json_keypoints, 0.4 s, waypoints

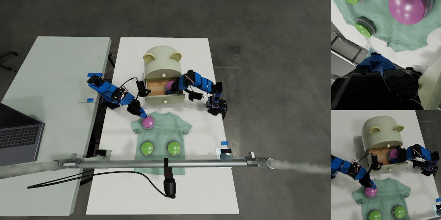R 23 -35 162, 2 53 -85, -88 42 23, 75. L -115 88 143, -36 -69 -63, 87 -1 -49, 0. Camera -275 -21 671, 33 1 -94, 6 -100 1
{"right": {"points": [19.9, -97.6, 264.3, 64.5, -54.5, 151.0, -19.1, -14.5, 173.4]}, "left": {"points": [-72.0, 171.4, 218.0, -106.6, 88.4, 137.9, -124.0, 88.6, 147.8]}}

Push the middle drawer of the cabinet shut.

{"right": {"points": [20.5, -104.6, 281.9, 52.0, -47.6, 176.1, -4.6, -21.6, 192.8]}, "left": {"points": [-66.9, 172.8, 220.8, -99.9, 88.7, 141.2, -117.2, 88.4, 151.2]}}
